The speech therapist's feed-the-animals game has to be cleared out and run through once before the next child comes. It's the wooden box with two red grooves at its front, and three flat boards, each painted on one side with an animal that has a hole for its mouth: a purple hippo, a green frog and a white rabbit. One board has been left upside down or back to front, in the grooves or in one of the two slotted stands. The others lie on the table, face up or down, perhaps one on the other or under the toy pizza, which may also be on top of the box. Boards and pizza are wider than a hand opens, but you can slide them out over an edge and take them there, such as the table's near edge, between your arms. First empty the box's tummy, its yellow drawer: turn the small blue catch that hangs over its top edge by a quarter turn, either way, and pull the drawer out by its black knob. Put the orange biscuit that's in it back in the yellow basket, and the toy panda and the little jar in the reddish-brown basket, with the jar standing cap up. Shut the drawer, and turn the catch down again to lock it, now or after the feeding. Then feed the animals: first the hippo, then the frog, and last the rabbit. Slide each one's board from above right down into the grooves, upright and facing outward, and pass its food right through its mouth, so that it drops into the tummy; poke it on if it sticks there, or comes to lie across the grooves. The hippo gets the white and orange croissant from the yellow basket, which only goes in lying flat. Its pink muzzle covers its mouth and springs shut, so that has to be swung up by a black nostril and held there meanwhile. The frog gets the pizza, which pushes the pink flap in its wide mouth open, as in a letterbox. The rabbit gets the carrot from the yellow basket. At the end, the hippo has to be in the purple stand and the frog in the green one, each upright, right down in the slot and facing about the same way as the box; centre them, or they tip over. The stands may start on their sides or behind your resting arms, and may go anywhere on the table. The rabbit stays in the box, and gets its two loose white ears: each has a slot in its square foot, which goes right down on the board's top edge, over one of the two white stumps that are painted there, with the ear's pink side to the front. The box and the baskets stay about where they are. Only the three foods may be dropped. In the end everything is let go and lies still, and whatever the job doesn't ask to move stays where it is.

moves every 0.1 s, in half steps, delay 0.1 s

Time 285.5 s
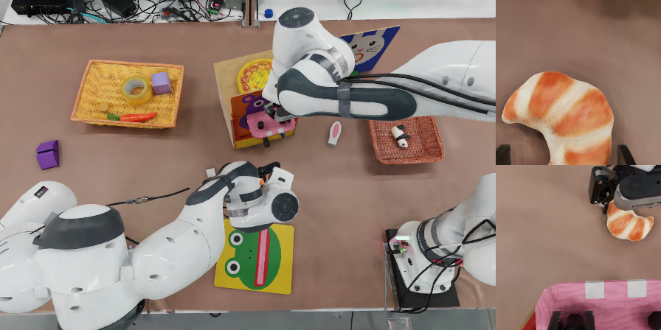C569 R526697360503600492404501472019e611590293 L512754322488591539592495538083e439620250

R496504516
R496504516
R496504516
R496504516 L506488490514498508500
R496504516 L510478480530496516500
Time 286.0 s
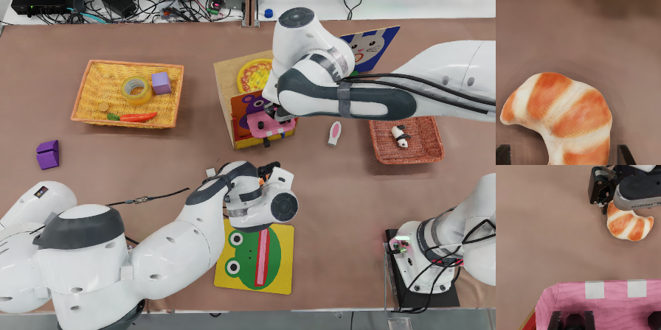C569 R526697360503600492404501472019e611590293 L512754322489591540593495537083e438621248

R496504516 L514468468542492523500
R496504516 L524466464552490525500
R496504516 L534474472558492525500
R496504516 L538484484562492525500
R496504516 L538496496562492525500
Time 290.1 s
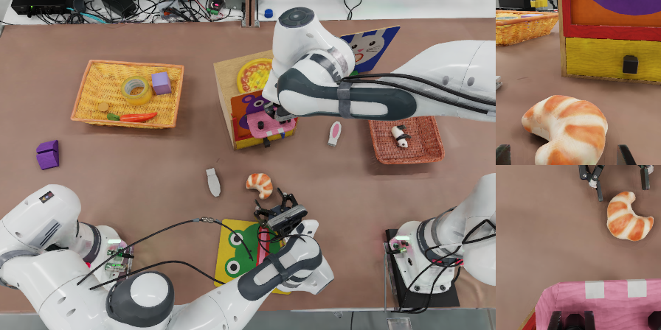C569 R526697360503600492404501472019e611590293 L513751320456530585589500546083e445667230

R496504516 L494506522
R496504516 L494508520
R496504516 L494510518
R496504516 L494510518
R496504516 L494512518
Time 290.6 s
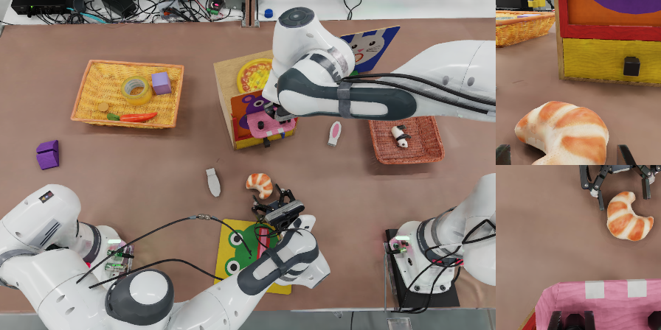C569 R526697360503600492404501472019e611590293 L512751323456530585589501545083e445665231

R496504516 L498510514
R496504516 L500508510
R496504516 L502506506
R496504516 L504504504
R496504516 L504504504e504482506
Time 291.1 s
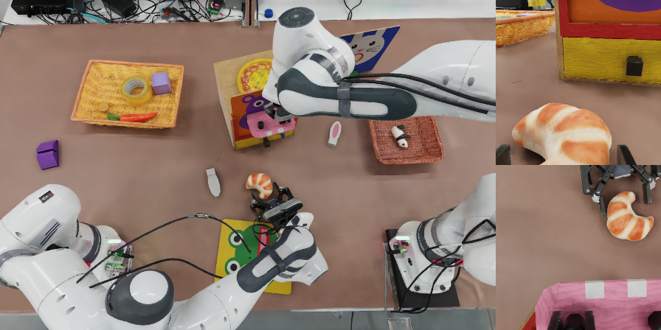C569 R526697360503600492404501472019e611590293 L511752325456530585589501545083e445665231

R496504516 L504504504
R496504516 L502504502
R496504516
R496504516
R496504516
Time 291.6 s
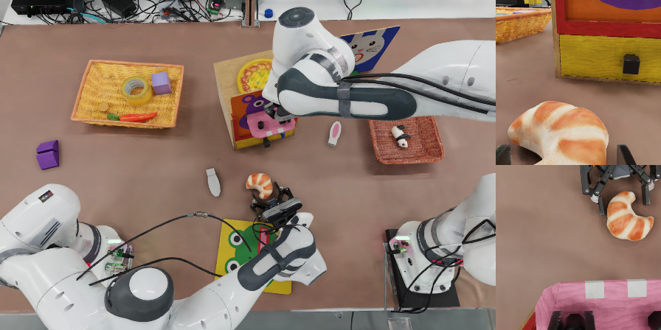C569 R526697360503600492404501472019e611590293 L511753325458531585590500544083e446663232

R496504516
R496504516
R496504516
R496504516
R496504516
R496504516
R496504516 L500500502500500500460
R496504516 L500500502500500500460
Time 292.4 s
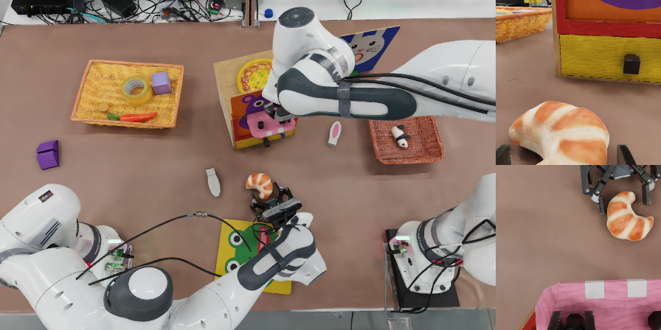C569 R526697360503600492404501472019e611590293 L511753325458531585590500544083e446663232

R496504516 L500500502500500502460
R496504516 L502500500500500500460
R496504516 L502500500500500500460
R496504516 L502500500500500502460
R496504516 L502500500500500500460
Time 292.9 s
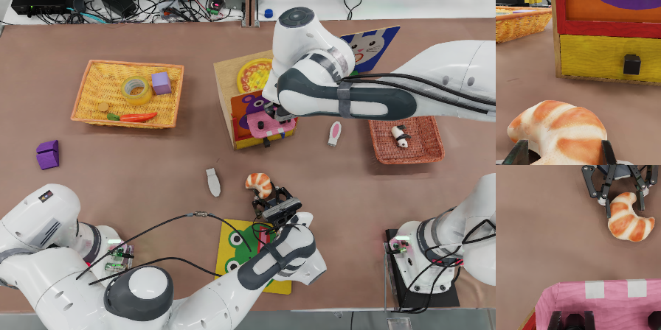C569 R526697360503600492404501472019e611590293 L511753325458531585590500544059e446662232

R496504516
R496504516
R496504516
R496504516
R496504516
R496504516
R496504516
R496504516
R496504516
R496504516
R496504516
R496504516
R496504516
R496504516
R496504516
R496504516
R496504516
R496504516
R496504516 L500470500
R496504516 L500436502
R496504516 L506408506504502504490
R496504516 L508390506504506504490
R496504516 L520380518512512508490
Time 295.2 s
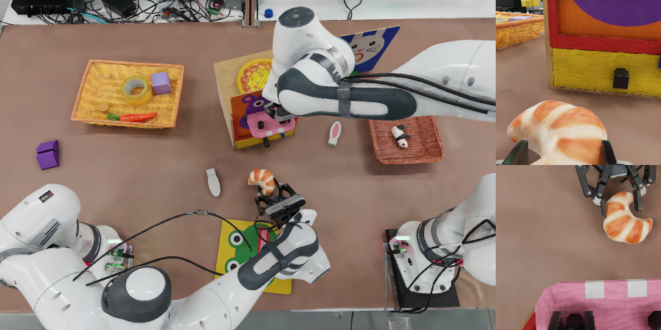C569 R526697360503600492404501472019e611590293 L514746327460530586590499543059e446661232

R496504516 L528378530520518512490
R496504516 L541390547526524514490e488500480
R496504516 L553404559532528516490e494522486
R496504516 L537438544524522512490
R496504516 L518466528518514510490
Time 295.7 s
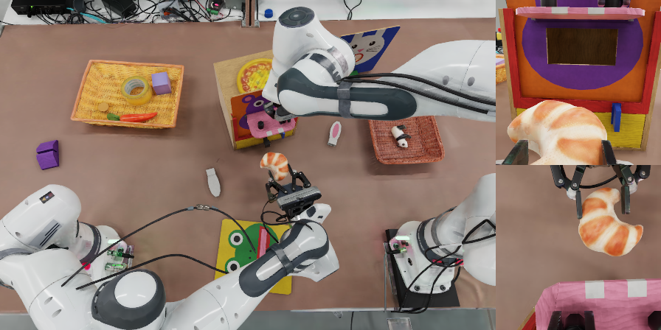C569 R526697360503600492404501472019e611590293 L525724335470517594595498531059e445658231

R496504516 L504486512512508508490
R496504516 L500492504510506506490
R496504516 L502490502508506506490
R496504516 L502490502508506504490
R496504516 L500490502506504504490
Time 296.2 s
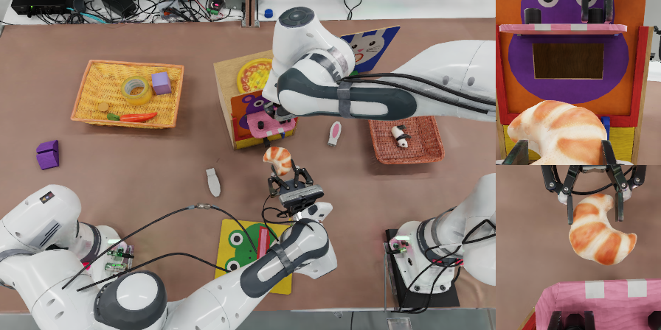C569 R526697360503600492404501472019e611590293 L526723337472513595596499528059e445660230

R496504516 L496494502
R496504514 L494498504
R496504516 L494500504
R496504514 L494500504
R496504514 L496500502
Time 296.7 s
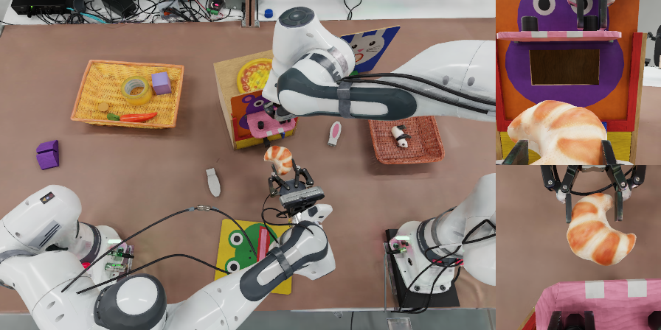C569 R526697360503600492404501472019e611590293 L526722337473510596596500527059e444661230

R496504514
R496504514
R496504514
R496504514
R496504514
R496504514
R496504514
R496508514500502502490 L492498522500500500490
R496510514498502500490 L485496546502500500490
R496512514 L481494562504502500490
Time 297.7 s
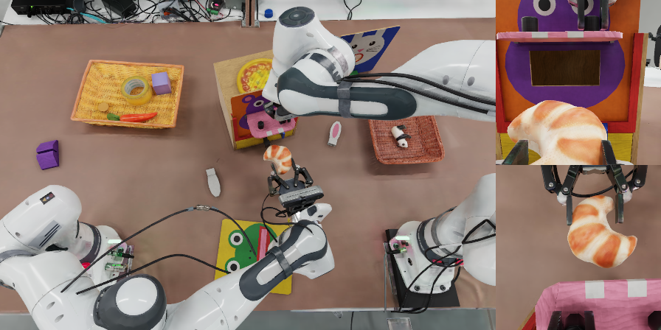C569 R526697360503600491404501472019e611590293 L526722338473510596596500527059e444661230

R496514514496502498490 L481494564506500500490
R496512514 L485496558
R498510512 L494498540
R498508512 L498500532504502496490
R498510512500502500490 L500500528506502496490
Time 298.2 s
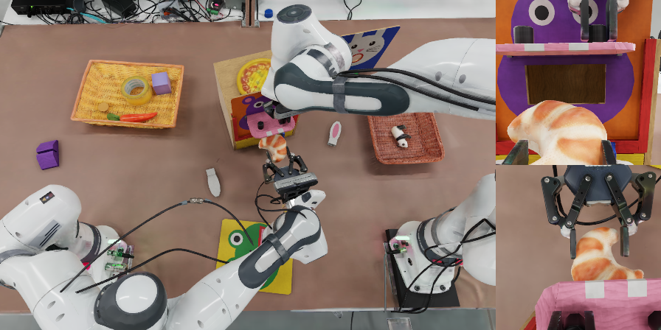C569 R526698361504599488404501473019e609591294 L522720348473508596596502527059e445661231

R498510512 L500500526506502496490e508498516
R498512512 L500502526506500496490e510498518
R498512512500502500490 L500504526504500494490
R498512512 L498508526502500494490
R498514512 L498510524502500494490
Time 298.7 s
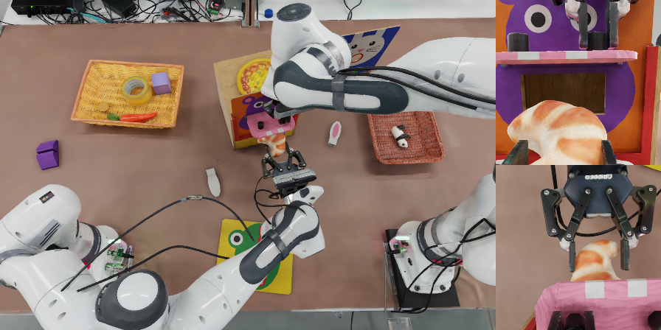C569 R526698361504599486404500473019e609591294 L521719352474505596597502526059e446661232

R498514512500502500490 L500510520
R498514510 L502508512
R498514510 L504508508
R498514510 L504508506500500494490
R498514510 L504508506500500494490
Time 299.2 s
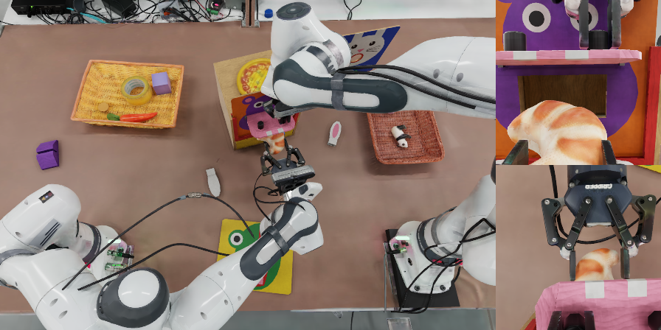C569 R526698361504599486404500473019e609591295 L521719354474504596596502526059e446661233

R498514510 L504508506500500494490
R498514510 L504508506
R498514510 L502508504
R498514510 L504506502
R498514510 L504502498
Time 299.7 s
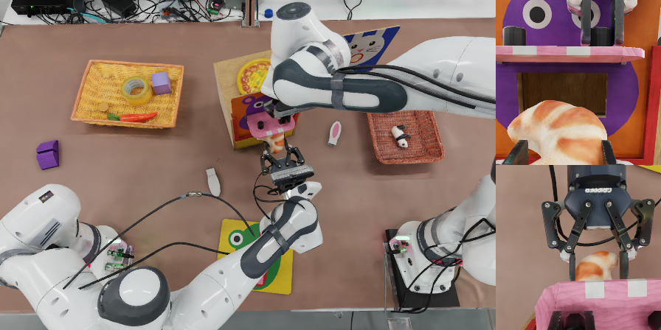C569 R526698361504599486404500473019e609591295 L520720355474504596597499526059e446661233

R498514510 L506500496
R498514510 L506500496
R498514510 L504500498
R498514510
R498514510
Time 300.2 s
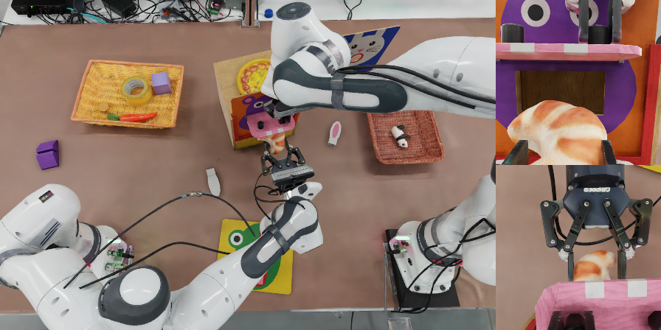C569 R526698361504599486404500473019e609591295 L521720354474505597597499526059e447661233

R498514510
R498514510
R498514510
R498514512 L498498498
R498514512 L498498498
R498514512 L498498498
R498514512
R498514512
R498514512 L494494510
R498514512 L492492522
R498514512 L490488534
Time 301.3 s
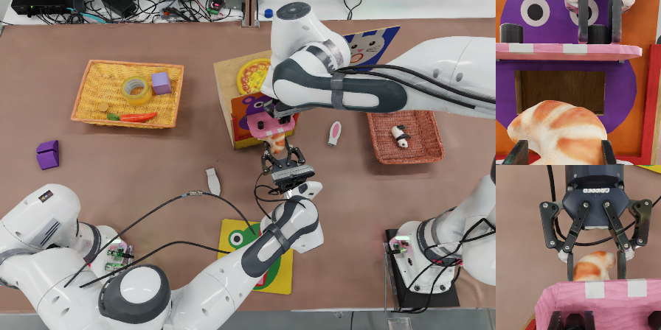C569 R526698361504599486404500473019e608592295 L521720355474505596596499526059e447660235

R498514512 L488488540
R498514512 L487486544
R498514512 L487486544
R498514512 L487486544
R498514512 L485486544
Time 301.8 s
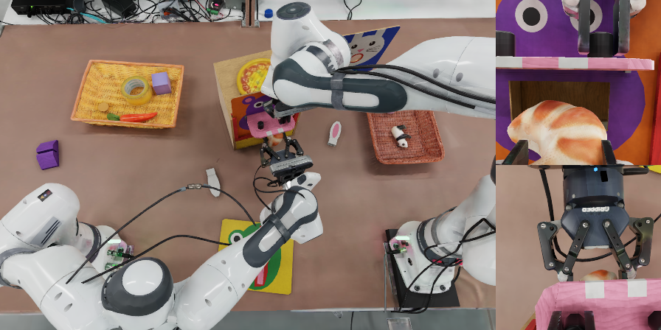C569 R526698361504599486404500473019e608592295 L519718361472504596596499528059e448660237

R498514512 L483486542
R498514512 L483486542
R498514512 L484486540
R498514512 L484488538
R498514512 L488490528
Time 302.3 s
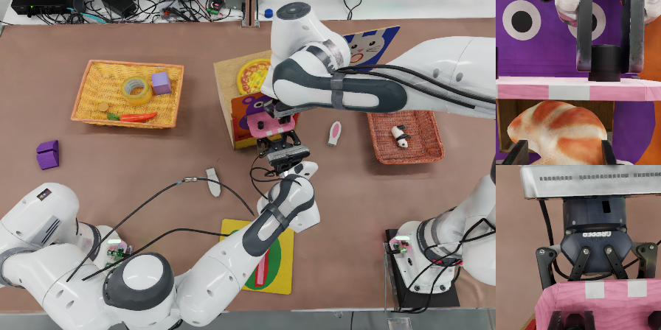C569 R526698361504599486404500473019e608592295 L517716369472504596596499528059e449659239

R498514512 L486492522
R498514512 L486492518
R498514512 L486492516e496484494
R498514512 L486490518e496482496
R498514512 L484492518
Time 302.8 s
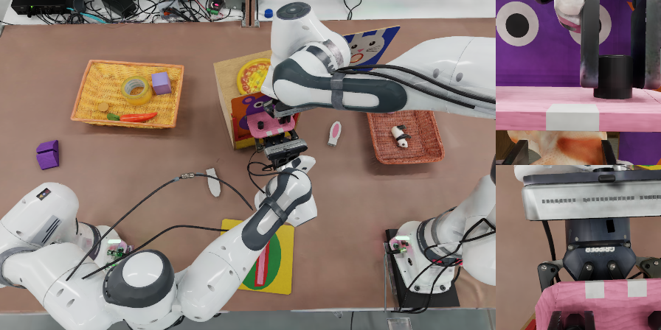C569 R526698361504599485404500473019e608592295 L515715373472504596596500528059e450658241

R498514512 L482494518
R498514512 L486498514
R498514512 L488500510
R498514512 L492500506
R498514512 L494500504
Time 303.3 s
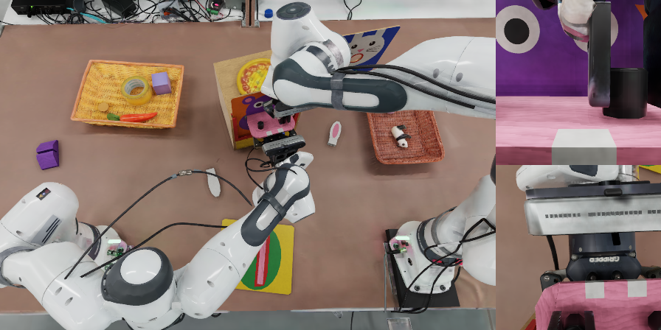C569 R526698361504599485404500473019e608592295 L514714375472504596596500528059e450657241

R498514512 L496498504
R498514512 L496498502
R498514512 L494496502
R498514512 L494494500
R498514512 L496494496
